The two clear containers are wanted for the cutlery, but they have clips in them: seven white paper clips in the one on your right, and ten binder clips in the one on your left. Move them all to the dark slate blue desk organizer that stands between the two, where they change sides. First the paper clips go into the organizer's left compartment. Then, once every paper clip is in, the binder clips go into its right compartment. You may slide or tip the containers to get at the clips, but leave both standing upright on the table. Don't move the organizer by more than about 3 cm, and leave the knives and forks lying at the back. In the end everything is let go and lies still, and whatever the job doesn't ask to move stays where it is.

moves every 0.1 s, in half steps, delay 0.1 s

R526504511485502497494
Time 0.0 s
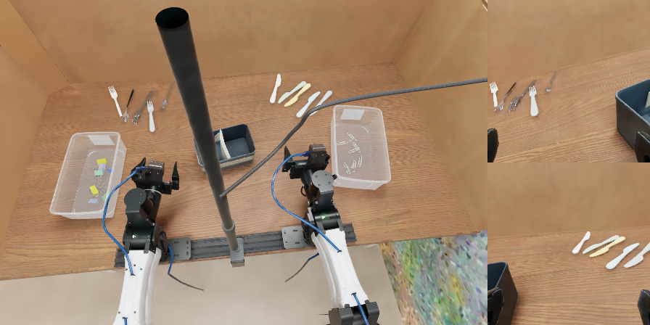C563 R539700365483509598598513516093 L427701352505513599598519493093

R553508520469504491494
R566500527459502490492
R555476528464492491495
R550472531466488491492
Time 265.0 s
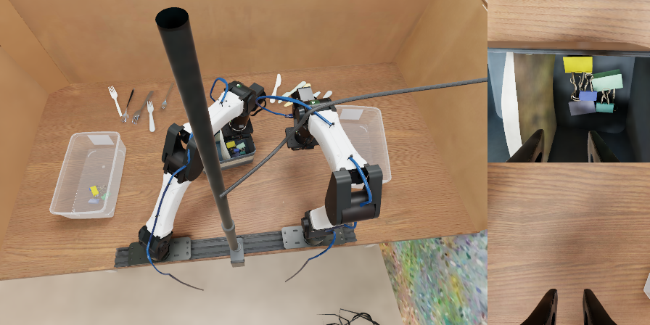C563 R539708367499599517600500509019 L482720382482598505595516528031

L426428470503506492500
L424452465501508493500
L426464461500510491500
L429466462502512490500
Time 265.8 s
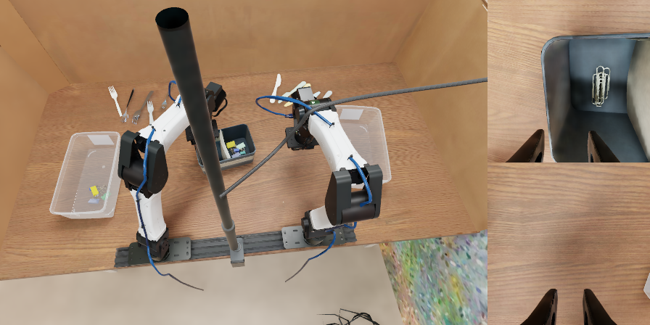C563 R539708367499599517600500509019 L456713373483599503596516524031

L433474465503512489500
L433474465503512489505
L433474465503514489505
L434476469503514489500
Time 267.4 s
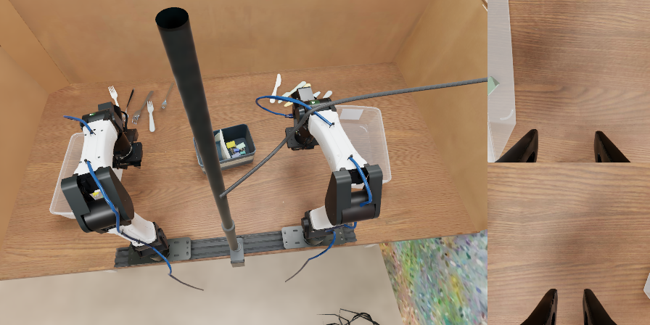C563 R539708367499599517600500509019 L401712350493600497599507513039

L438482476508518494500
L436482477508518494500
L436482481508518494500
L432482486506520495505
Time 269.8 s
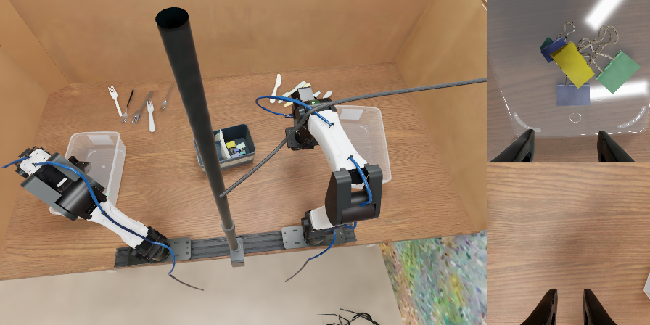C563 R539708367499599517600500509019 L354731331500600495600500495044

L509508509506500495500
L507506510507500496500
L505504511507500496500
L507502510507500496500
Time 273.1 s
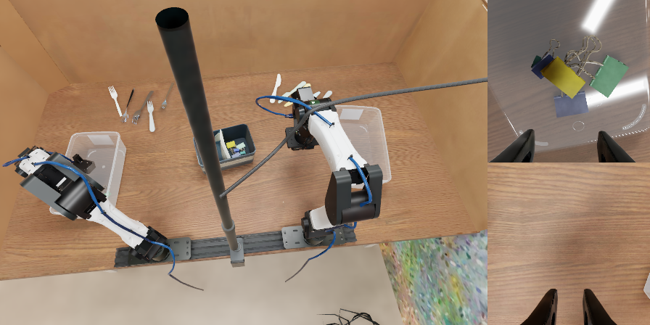C563 R539708367499599517600500509019 L355731334502600500597498474044

L505506531509560491500
L508516529507558487500
L510518524505544488500
L510518524505542488500
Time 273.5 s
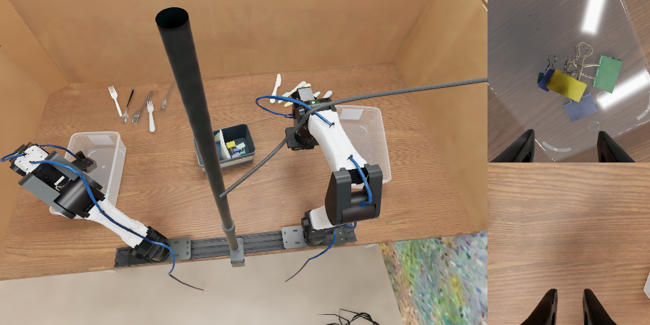C563 R539708367499599517600500509019 L353729337505600503587497450044

L510518524505542488500
L510520524503540489500
L512524523503540487505
L512524523503542487505
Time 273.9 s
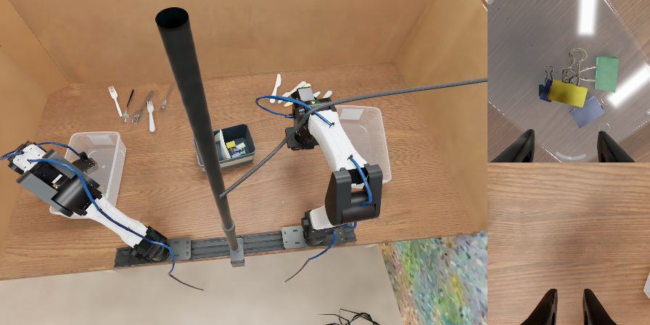C563 R539708367499599517600500509019 L353730339508600503576496435045

L511522521503532489500
L512518519503522492500
L513514516501512493500
L513514516501508493500
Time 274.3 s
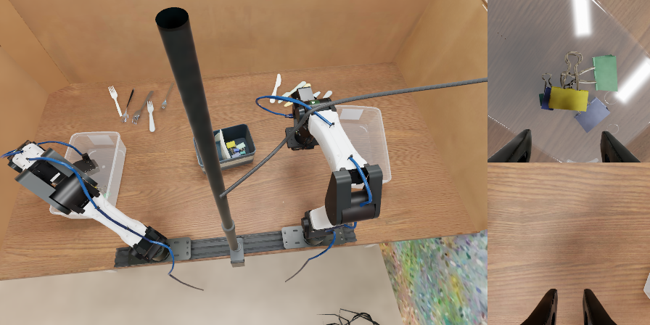C563 R539708367499599517600500509019 L353731340511599503567495426048

L514514513501506493500
L514514513499504494500
L512512510499504494500
L508508507
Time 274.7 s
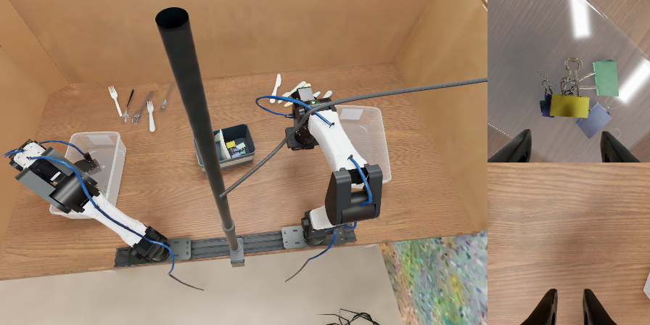C563 R539708367499599517600500509019 L354732341513599503565494424048

L502502504
hold
hold
hold
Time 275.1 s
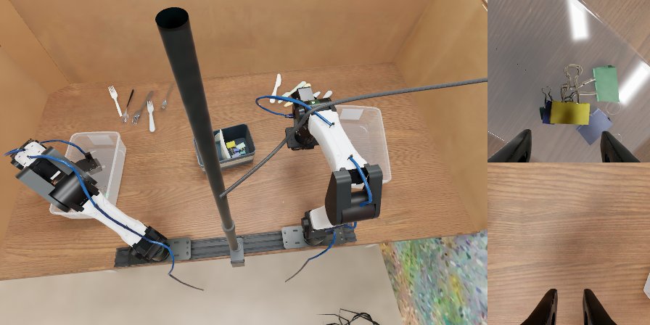C563 R539708367499599517600500509019 L354733342514599503564493424048

hold
L504524500510512497500
L509546500520524494500
L515552494514522493500
L520550487506514490500
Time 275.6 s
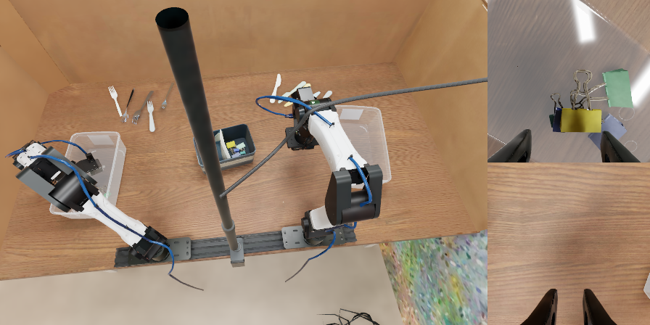C563 R539708367499599517600500509019 L354736344514599508558498419048

L511532486502504495500
L508520485
L507514483
L504512482
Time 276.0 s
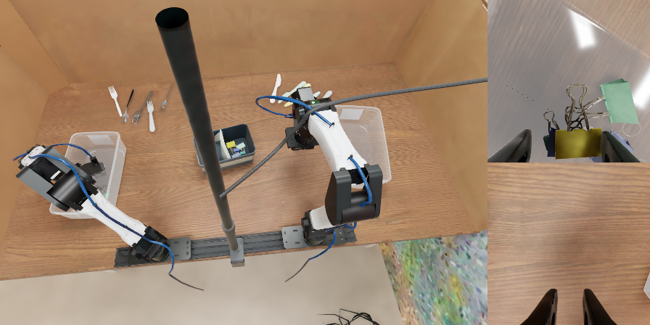C563 R539708367499599517600500509019 L356739344516598509554499416048

L505512484500498496495
L504512482498498496495
L503510485499498498492
L503506492499498498492
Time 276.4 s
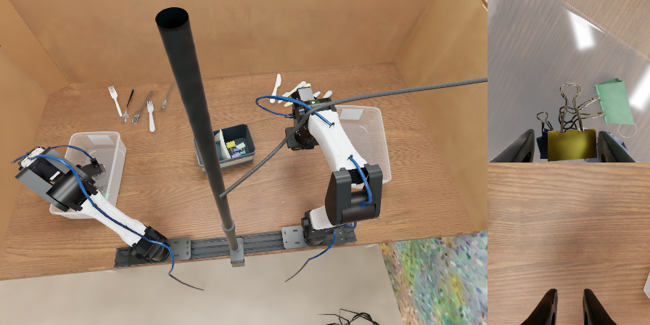C563 R539708367499599517600500509019 L356740343517598509554498416043

L500502496499498498492
L499500498500498500492
L500500500500500500492
L500500500500500500492
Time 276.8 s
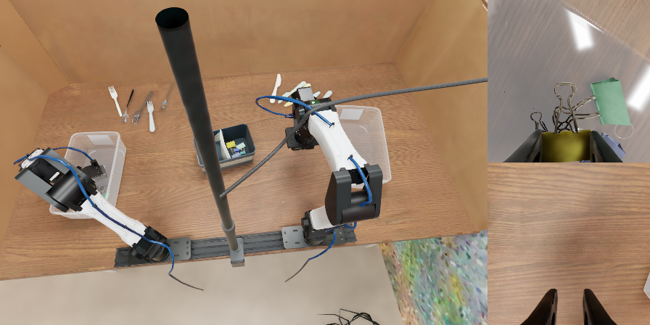C563 R539708367499599517600500509019 L356741342518598509555498416033

L500500500500500500495
L500500500500500500495
L500488500500500500506
L500476500
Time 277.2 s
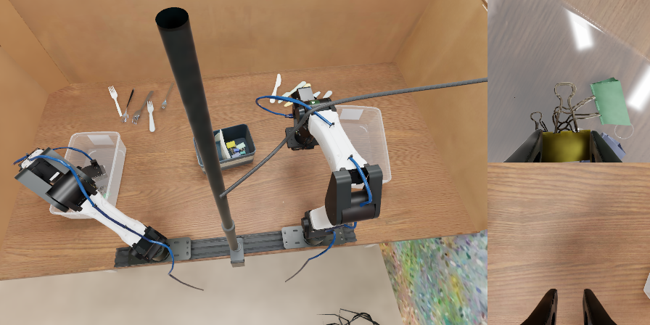C563 R539708367499599517600500509019 L356741342518598509555498416032

L496432502
L492388506
L476358515508500512500
L472344519511500517500
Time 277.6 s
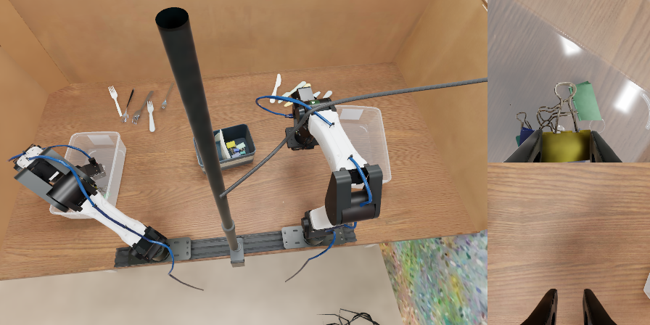C563 R539708367499599517600500509019 L359734340525597504554490417032

L475384517511500517500
L478430514510500515500
L488462508507500510500
L491470505506500508500
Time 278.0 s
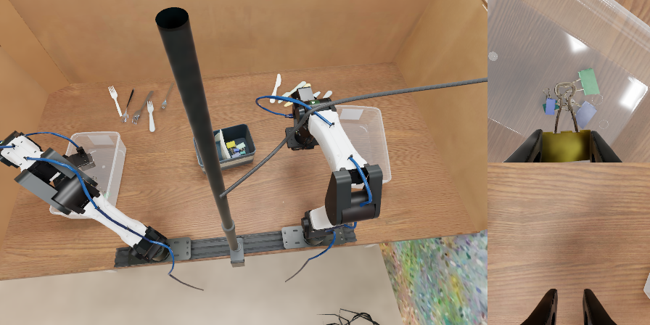C563 R539708367499599517600500509019 L357720342521598507555494417032

L492470506506500508500
L492470506505500509500
L492470506505500509500
L494476505504500507500
L496486502
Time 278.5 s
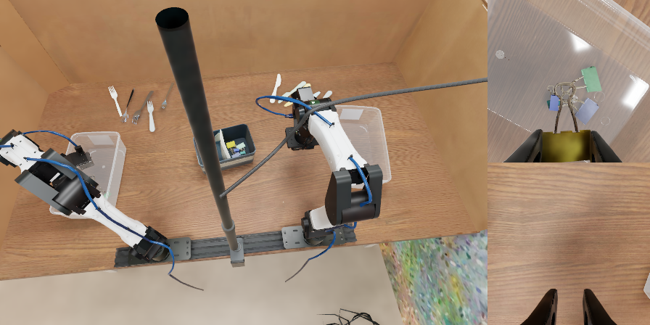C563 R539708367499599517600500509019 L356718342519598509555497417032

hold
hold
hold
L510474502
L519448502
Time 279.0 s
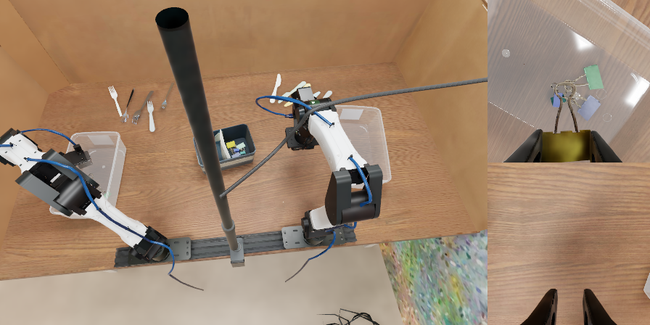C563 R539708367499599517600500509019 L356716342518598509555497417032

L538444508502492504500
L554452513501486506500
L582474514498478501500
L598500511495474494500
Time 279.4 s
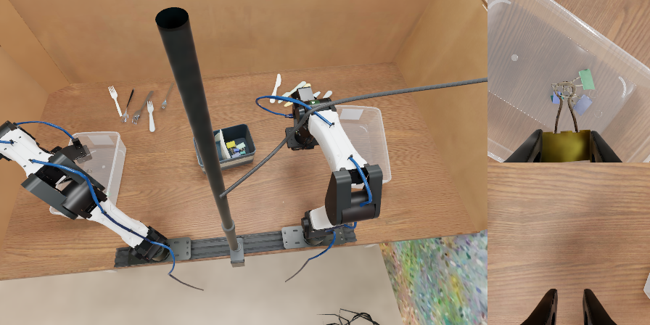C563 R539708367499599517600500509019 L361706343514598511557501418032

L596516507491470491500
L592518509492468493500
L592516509492468493500
L592516509492468493500
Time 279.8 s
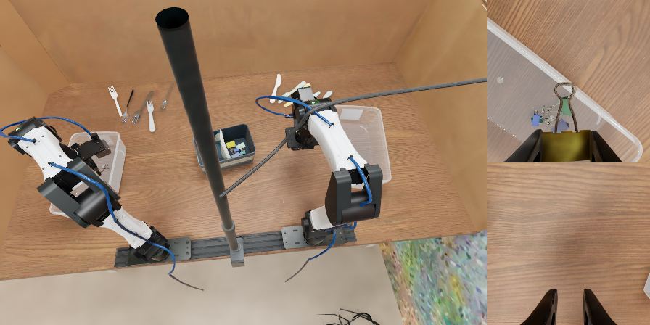C563 R539708367499599517600500509019 L376705344514598511566499425032

L591516507493466495500
L593518506493464495500
L590518505492464493500
L588518504492464493500
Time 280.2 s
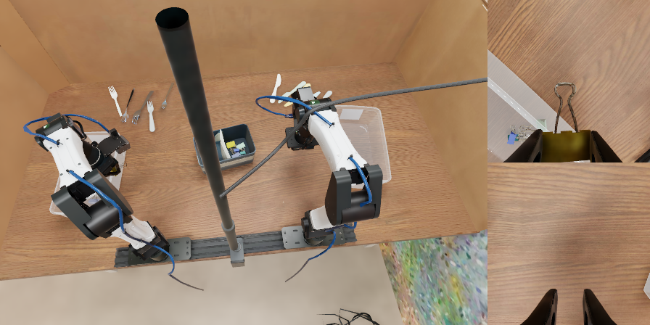C563 R539708367499599517600500509019 L391705346514598512574498433032

L588520504490464494500
L587520503491464496500
L587518503489462497500
L584520502489462497500
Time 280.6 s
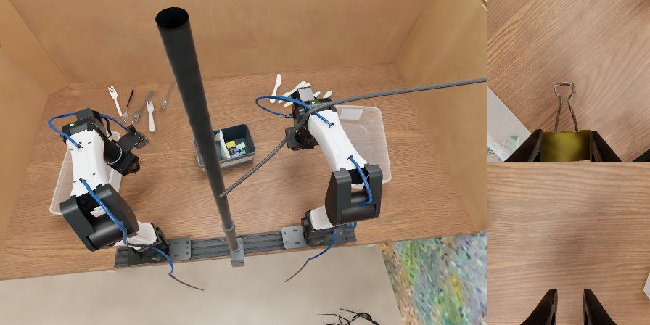C563 R539708367499599517600500509019 L407704348514598513581496442032

L581520501489462497500
L580522499487460497500
L580522499488460499500
L577522501488460499500
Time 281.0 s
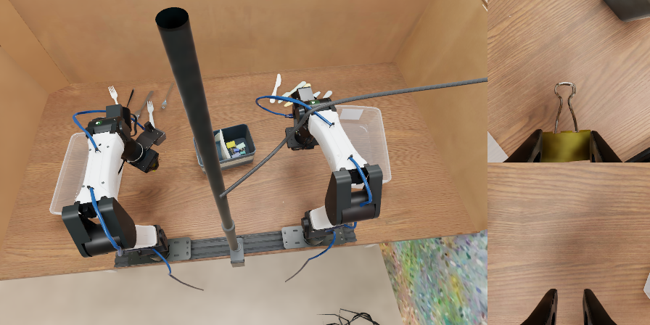C563 R539708367499599517600500509019 L422704349514598513588493453032

L577522501488460499500
L577522501491458500500
L576522504491460500500
L574522505489458501500
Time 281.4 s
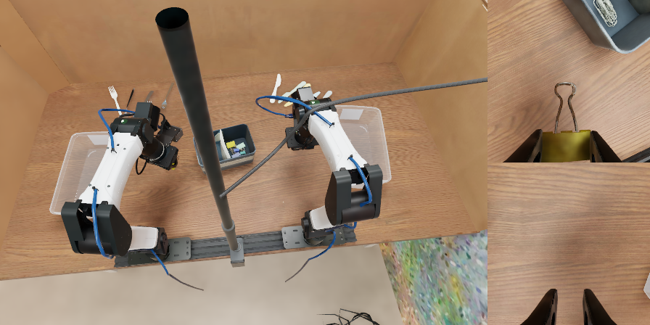C563 R539708367499599517600500509019 L437704350515598513593491464032

L573524507490460503500
L575522515490460503500
L577516523493460504500
L578514530495460503500
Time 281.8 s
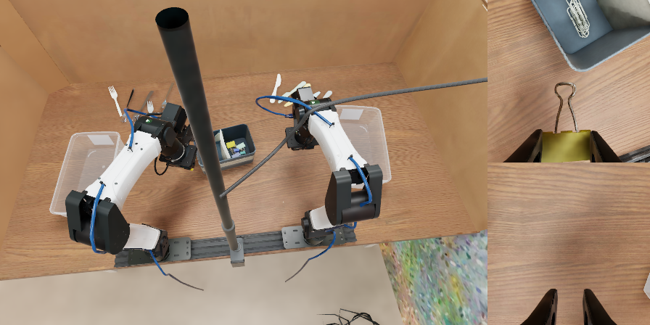C563 R539708367499599517600500509019 L451705350515598511597488477032

L578514530497460504500
L577516532497462504500
L577516537497462504500
L576516539497464504500
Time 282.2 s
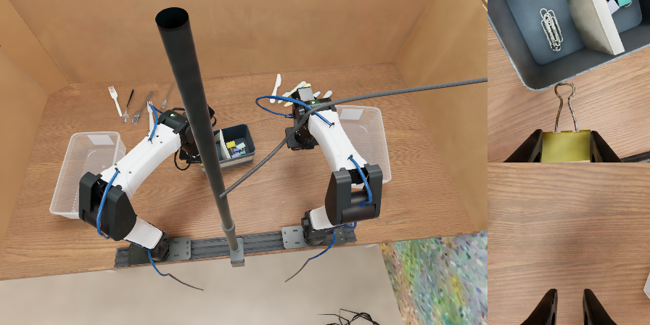C563 R539708367499599517600500509019 L463705353514598511599487490032

L574518543497464504500
L572520548499464503500
L565522557498466505500
L560524564498466505500
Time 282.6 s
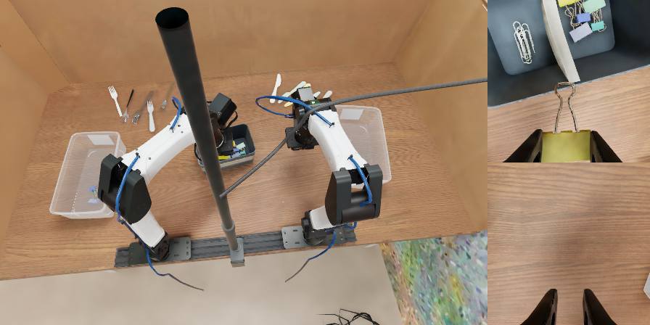C563 R539708367499599517600500509019 L478705360514598513599485506032

L547526570498468505500
L540530574496470506500
L535544572496472506500
L532560571496474506500
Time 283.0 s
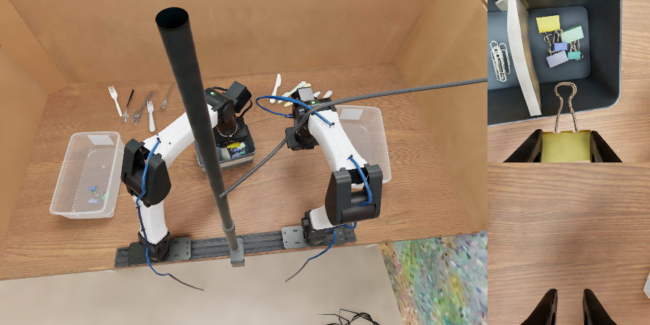C563 R539708367499599517600500509019 L487705371514598514597483519032

L519584551497482508500
L511598539497488508500
L499604521497492508500
L487612505493494513500
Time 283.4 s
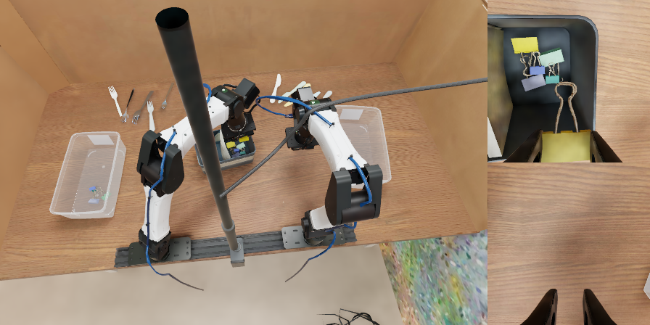C563 R539708367499599517600500509019 L493712380516597517595480525032

L479612495491494514500
L480602497491494514500
L479590495491494514500
L480576497493494513500
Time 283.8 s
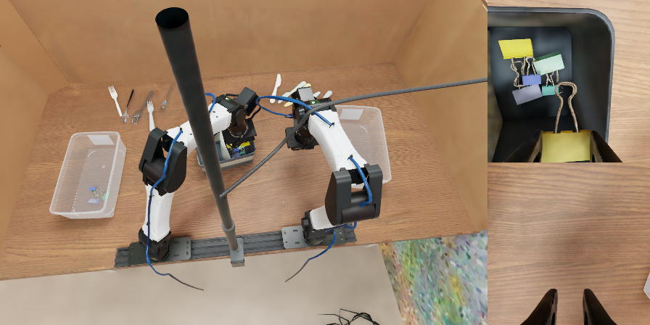C563 R539708367499599517600500509019 L494721380516597517595481525032

L479572495493494513500
L479570495493494513500
L479572495493494513500
L479572495493494513500
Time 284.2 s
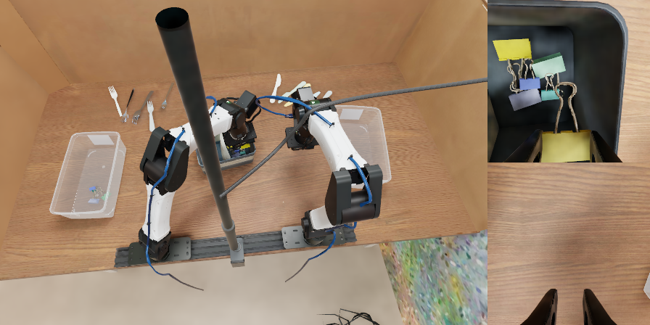C563 R539708367499599517600500509019 L494725380516597517595480526032

L478572493493494513500
L478572493493494513500
L477566494493494513500
L477560494491494514500
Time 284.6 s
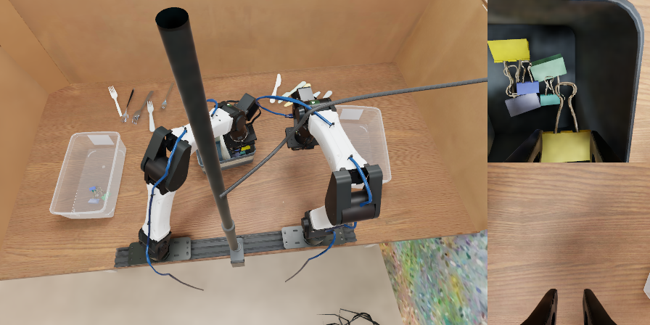C563 R539708367499599517600500509019 L494728380516597517595480526032

L477554494493494513500
L479552495493494513500
L479550495493494513500
L478550496493494513500
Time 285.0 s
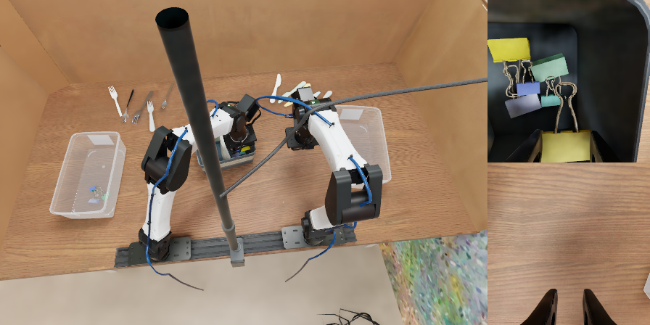C563 R539708367499599517600500509019 L494729380515598516595481526032

L480544497495496512500
L487526497499498507500
L496508500
hold
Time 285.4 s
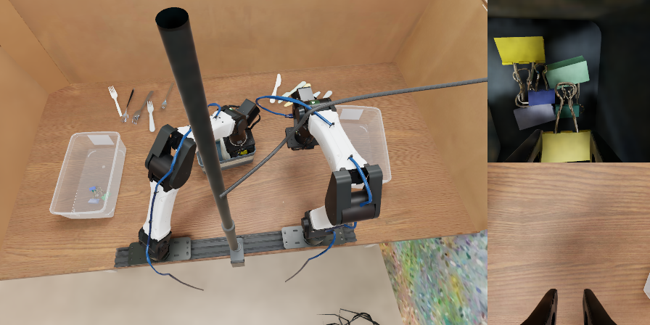C563 R539708367499599517600500509019 L491735379510599514595487528032

hold
hold
hold
L502498499499500498514
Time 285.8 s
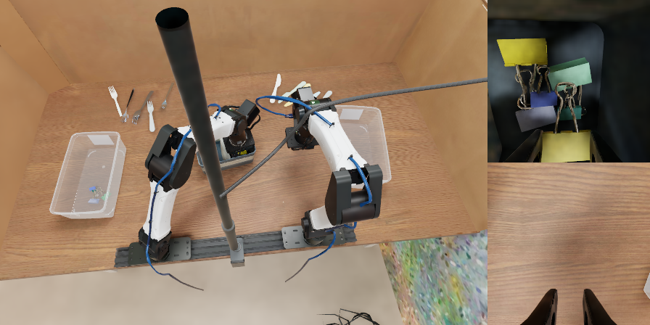C563 R539708367499599517600500509019 L491735379509599514595487528032

L502498499499500498508
hold
hold
hold
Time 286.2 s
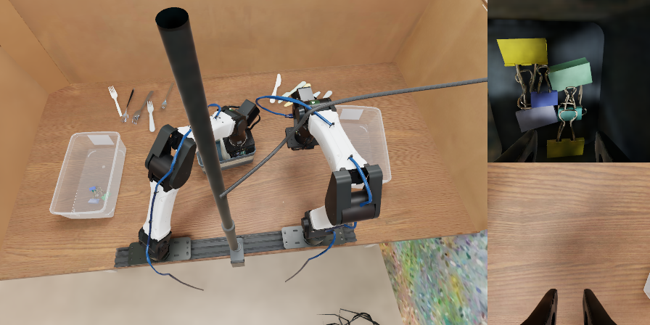C563 R539708367499599517600500509019 L491735379509599514595487528041

hold
hold
L502454499
L502410499
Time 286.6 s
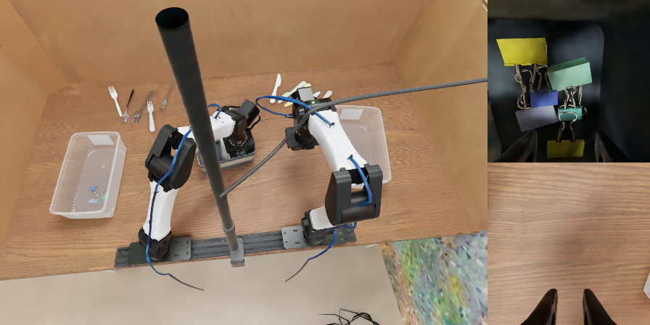C563 R539708367499599517600500509019 L490735379509599513595488529041

L507382510
L516368523513500491500
L497376515513500491500
L476386506512500492500
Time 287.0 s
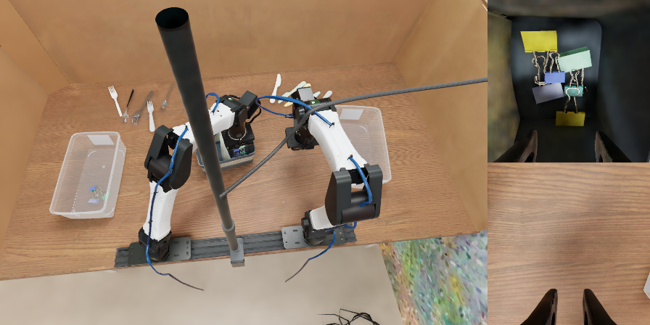C563 R539708367499599517600500509019 L489724378506599509595491529041

L451408501510500493500
L436424499511500495500
L424446487507504496500
L416468476503506501500
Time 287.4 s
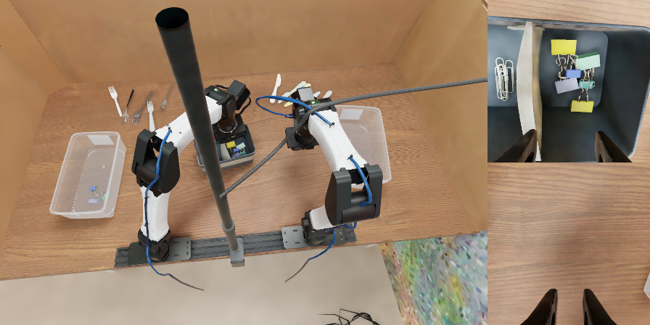C563 R539708367499599517600500509019 L481713377507599512594489532041

L417480475501506502500
L418482477501508502500
L419480479503508501500
L422480479504508500500
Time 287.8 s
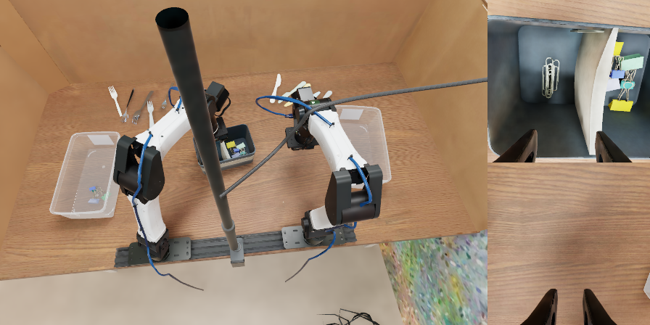C563 R539708367499599517600500509019 L466712373505599510594492534041

L423480481504508500500
L422482479504510500500
L422484479504510500500
L422484479504510500500
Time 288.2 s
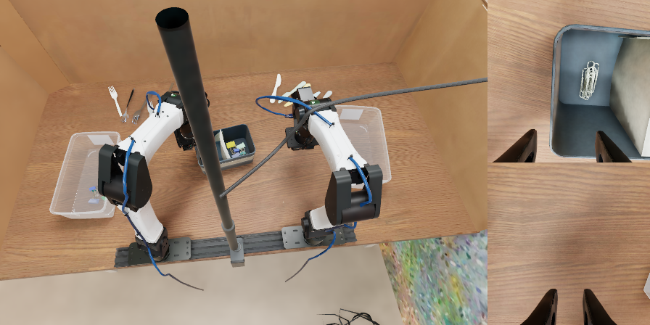C563 R539708367499599517600500509019 L452711370504600509593494535041

L422484479504510500500
L422484479504510503500
L424486478504510503500
L423488477504510503500
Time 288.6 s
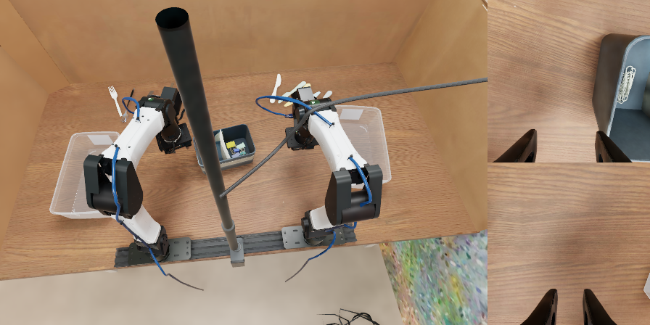C563 R539708367499599517600500509019 L438711366503600508593494536041

L422488475501510502500
L422488475501512502500
L421488473501512502500
L425490471501512502500
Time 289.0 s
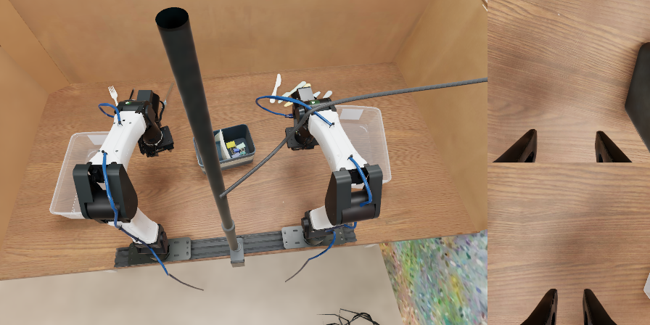C563 R539708367499599517600500509019 L424711363501600508593496537041

L425490471501512502495
L425490471499512503495
L425490471499512503500
L425490471500514504500
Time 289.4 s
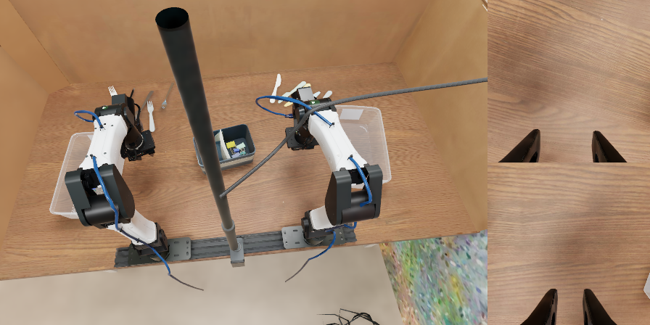C563 R539708367499599517600500509019 L409711360500600507592497538036

L424490474500514504500
L425490473499514503500
L423490477499512503500
L420490480500512504500
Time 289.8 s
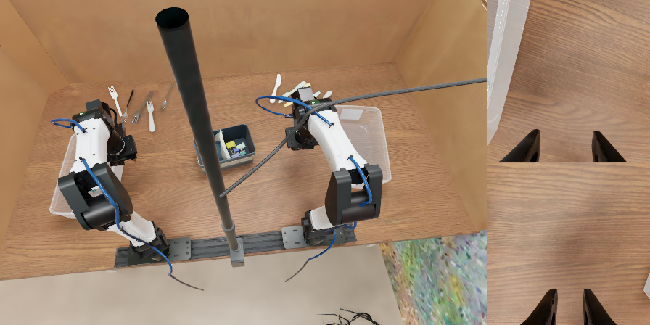C563 R539708367499599517600500509019 L396711355499600506592499538036

L419490487500512504500
L418490488500512504500
L415490488500512504500
L415490488500512504500
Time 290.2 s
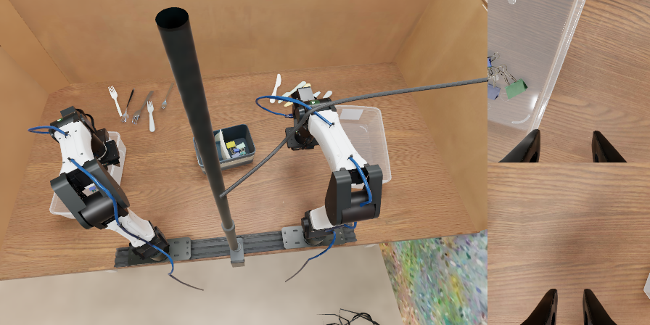C563 R539708367499599517600500509019 L383711350498600504592500539036

L415490488500512504500
L415490488498512505500
L414492486498512505500
L416502485498510505500
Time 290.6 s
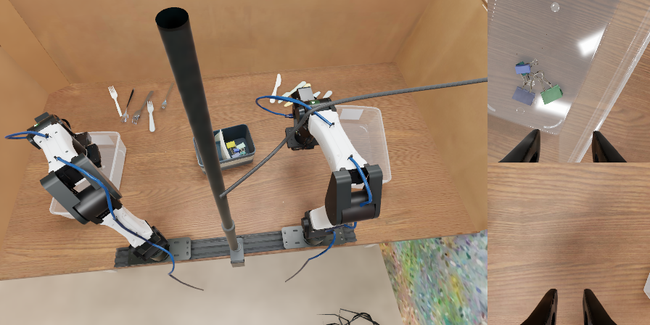C563 R539708367499599517600500509019 L370711348497600504592501539036

L418510484498510505500
L427530490498510505500
L435546495498510505500
L459556499497510504500
